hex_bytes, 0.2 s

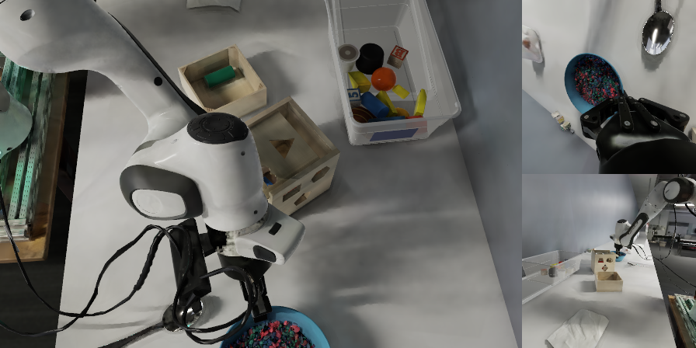R -5 785 149, 14 88 -45, -27 47 84, 3. Camera 842, 0 89 45, 100 0 0

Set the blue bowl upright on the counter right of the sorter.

7FC7FE7FF80080080095D
